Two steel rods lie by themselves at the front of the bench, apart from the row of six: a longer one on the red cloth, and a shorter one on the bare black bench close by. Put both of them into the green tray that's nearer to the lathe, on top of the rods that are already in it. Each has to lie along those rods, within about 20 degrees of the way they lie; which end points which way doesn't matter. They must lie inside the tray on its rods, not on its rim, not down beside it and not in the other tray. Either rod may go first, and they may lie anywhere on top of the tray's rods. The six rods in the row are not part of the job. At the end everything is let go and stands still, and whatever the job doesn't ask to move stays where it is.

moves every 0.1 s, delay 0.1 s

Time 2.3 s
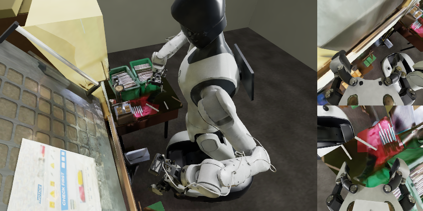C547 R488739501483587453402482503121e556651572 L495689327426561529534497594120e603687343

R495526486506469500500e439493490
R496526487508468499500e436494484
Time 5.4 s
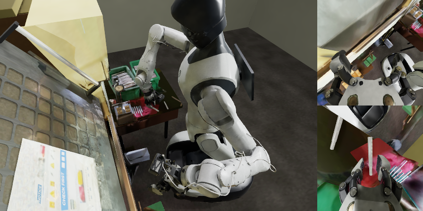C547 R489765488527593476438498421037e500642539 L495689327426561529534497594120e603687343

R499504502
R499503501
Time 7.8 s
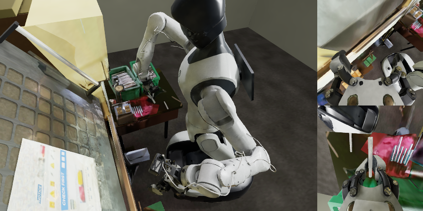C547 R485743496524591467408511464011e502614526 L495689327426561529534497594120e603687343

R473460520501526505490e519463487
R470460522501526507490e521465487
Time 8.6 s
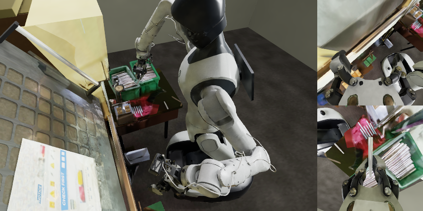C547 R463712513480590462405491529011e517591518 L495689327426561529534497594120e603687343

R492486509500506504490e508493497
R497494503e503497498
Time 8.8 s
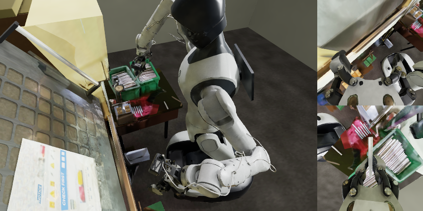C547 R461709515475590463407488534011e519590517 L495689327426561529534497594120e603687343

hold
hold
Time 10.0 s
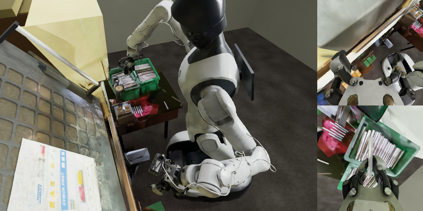C547 R435720530467592479424488564011e507605524 L495689327426561529534497594120e603687343

R473530526497520495490e482539516
R480527522496518494490e486537515
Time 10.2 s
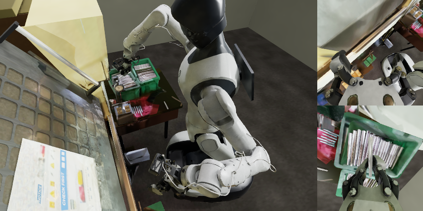C547 R429726536467593482435491575011e503612527 L495689327426561529534497594120e603687343

R486523519496515495490e490532513
R491518514497512496490e494525509
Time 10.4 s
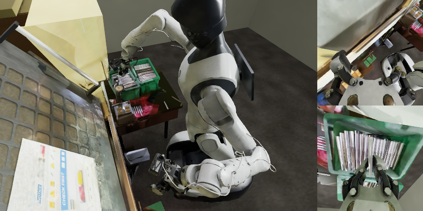C547 R426730540468593483444496583011e501618530 L495689327426561529534497594120e603687343

R496512509498507498490e497515506
R499505503e499507503
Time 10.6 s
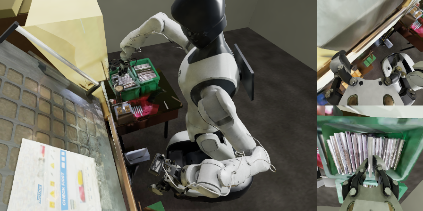C547 R425733542469594484449498586011e500622531 L495689327426561529534497594120e603687343

hold
hold
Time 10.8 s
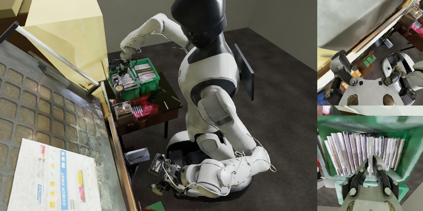C547 R425733542469594483449498586011e500622531 L495689327426561529534497594120e603687343

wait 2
R499501500
R499503500
R500505500
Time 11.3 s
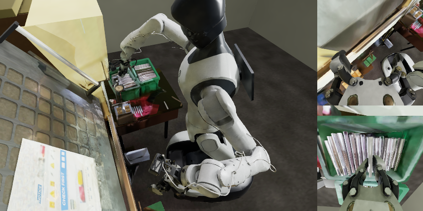C547 R425733542469594483449498586011e500623531 L495689327426561529534497594120e603687343

R501505500
R501505499
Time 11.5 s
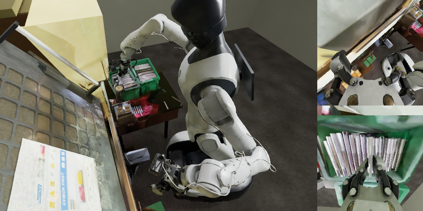C547 R425734542469594483449499586011e500623531 L495689327426561529534497594120e603687343

R500505499
R500503500
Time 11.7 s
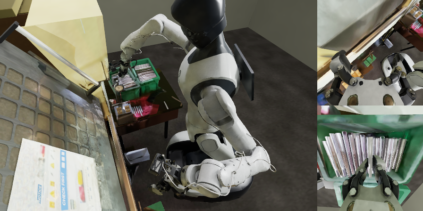C547 R425735542469594483449499586011e500624531 L495689327426561529534497594120e603687343

R500503500
R500504500
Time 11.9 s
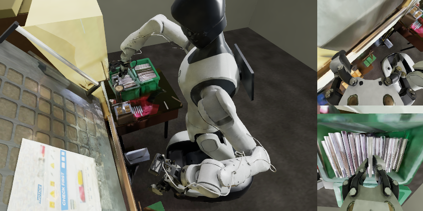C547 R425735542469594483449499586011e499624531 L495689327426561529534497594120e603687343

R500504500
R500502500
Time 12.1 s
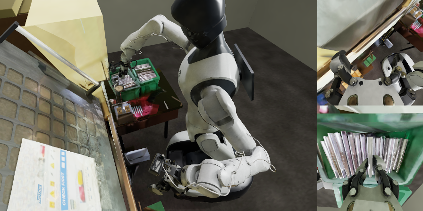C547 R425736542469594483449499586011e499624531 L495689327426561529534497594120e603687343

hold
hold
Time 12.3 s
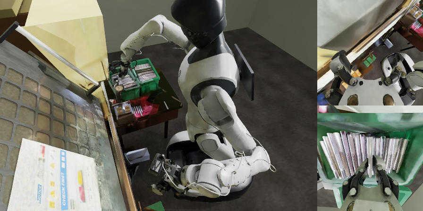C547 R425736542469594483449499586011e499625531 L495689327426561529534497594120e603687343

hold
R500501500500500499514
R500501500500500499509
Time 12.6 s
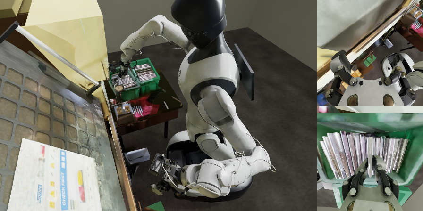C547 R425736542469594484449499586012e499625531 L495689327426561529534497594120e603687343

R500500500500500500506
hold
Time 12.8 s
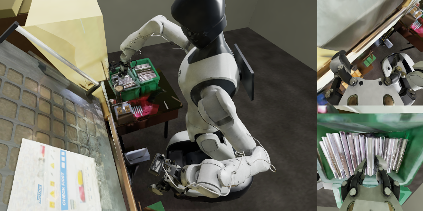C547 R425736542469594483449499586020e499625531 L495689327426561529534497594120e603687343

hold
hold
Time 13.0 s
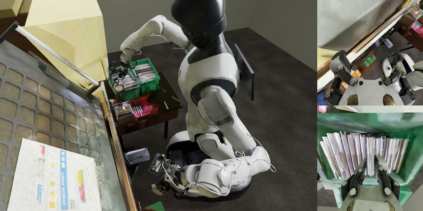C547 R425737542469594483449499586020e499625531 L495689327426561529534497594120e603687343

R500494500
R500488500
R500490500
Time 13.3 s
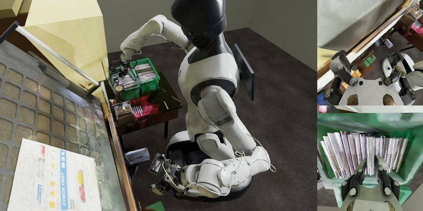C547 R425734542469594484449499586020e500624531 L495689327426561529534497594120e603687343

R500490499499500500516
R501488499499500500516
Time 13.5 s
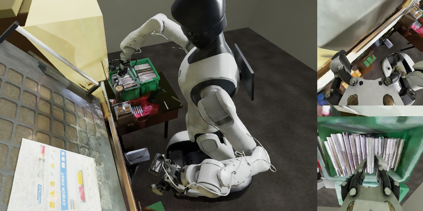C547 R425733542470594483449499586025e500622531 L495689327426561529534497594120e603687343

R499491500500500500511
R500497500
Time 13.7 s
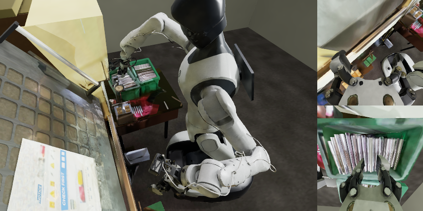C547 R425730542469594483449499586035e501621531 L495689327426561529534497594120e603687343

hold
hold
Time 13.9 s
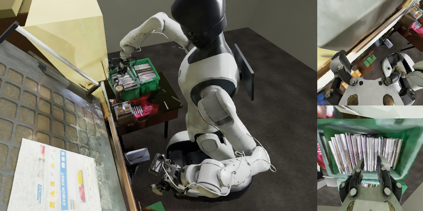C547 R425730542469594483449499586035e501620531 L495689327426561529534497594120e603687343

hold
R505499501e502498502
R518497505500499496500e508492509
R535492509499498493500e517485518
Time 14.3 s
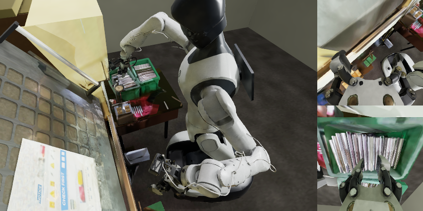C547 R428730543472595483448500586035e502619533 L495689327426561529534497594120e603687343

R549487506497496491500e527480526
R560484499496493489500e537478531
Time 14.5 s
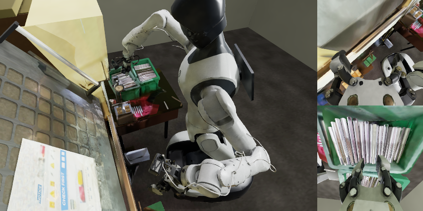C547 R439728545480596482446505584035e507615538 L495689327426561529534497594120e603687343

R566481489495489489500e545479535
R567479478494485491500e551484536
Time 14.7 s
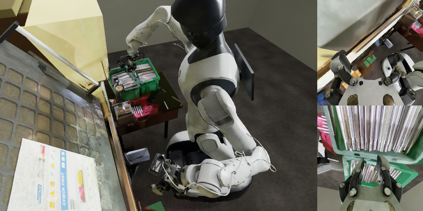C547 R453725544491597479440512579035e516611545 L495689327426561529534497594120e603687343

R564477469494480494500e556491536
R557475463495476498500e557499535
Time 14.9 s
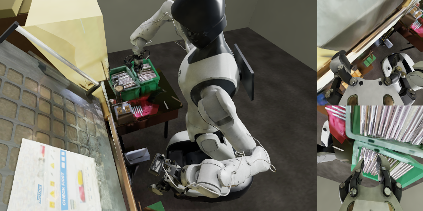C547 R468722539501597475430518569035e527609552 L495689327426561529534497594120e603687343

R546474460496473503500e554508531
R535475461499471507500e549515527
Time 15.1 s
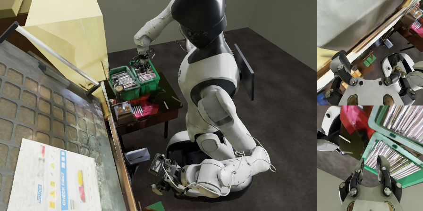C547 R478717531505596474418519554035e537611558 L495689327426561529534497594120e603687343

R523476465501472511500e541521523
R513477469503475513500e534523519
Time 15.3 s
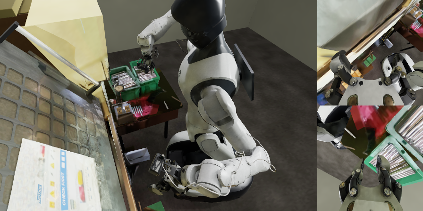C547 R484713525504597477407512536035e546614563 L495689327426561529534497594120e603687343

R506479475504479513500e525522514
R501483481503484512500e517518510
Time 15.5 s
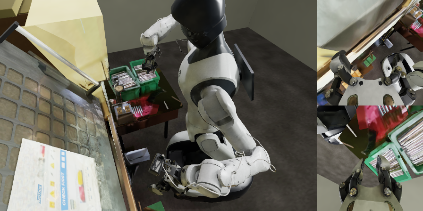C547 R486708520499598481402503521035e551618566 L495689327426561529534497594120e603687343

R499489488501490508500e510511506
R499495494500496503500e503505502
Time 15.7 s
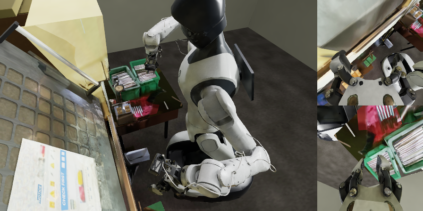C547 R486706517494598482401496513035e553621568 L495689327426561529534497594120e603687343

hold
hold
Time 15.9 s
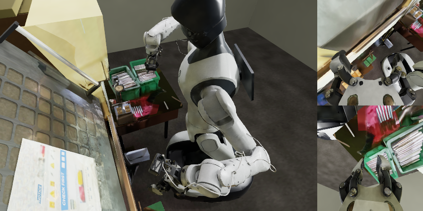C547 R486705517494598482401496512035e554621568 L495689327426561529534497594120e603687343

hold
hold
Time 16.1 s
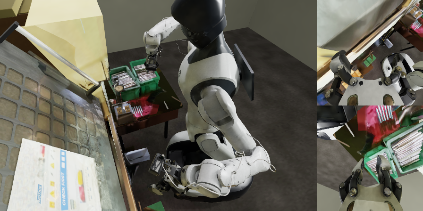C547 R486706517494598482401496512035e554621568 L495689327426561529534497594120e603687343

R500503499e499501500
R500509500e496500500
R501517501502500499500e492499499
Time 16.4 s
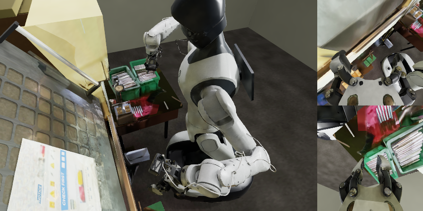C547 R485707517493598482401495512035e553622568 L495689327426561529534497594120e603687343

R502525502503499498500e486498498
R504533500503497499500e482499497
